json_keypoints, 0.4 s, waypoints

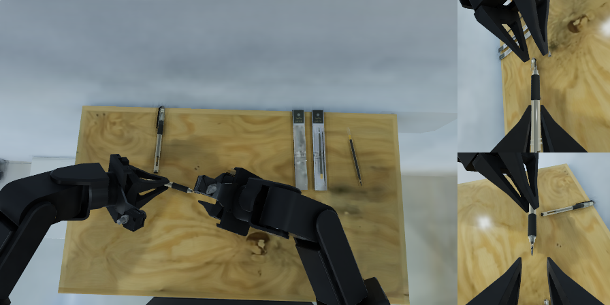R 445 53 110, 21 71 -68, 96 -28 0, 28. L 463 137 109, 19 -80 -57, -79 22 -57, 10. Camera 364 10 816, 22 1 -98, 2 -100 0
{"right": {"points": [420.3, -31.8, 190.9, 421.8, 59.7, 109.6, 468.3, 46.2, 109.6]}, "left": {"points": [439.6, 232.8, 177.5, 450.9, 140.0, 100.9, 474.5, 133.5, 118.0]}}

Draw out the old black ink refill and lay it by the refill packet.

{"right": {"points": [420.6, -22.6, 191.7, 421.7, 68.8, 110.0, 469.8, 54.6, 110.2]}, "left": {"points": [439.6, 232.9, 177.5, 454.9, 139.0, 103.6, 470.7, 134.7, 115.1]}}
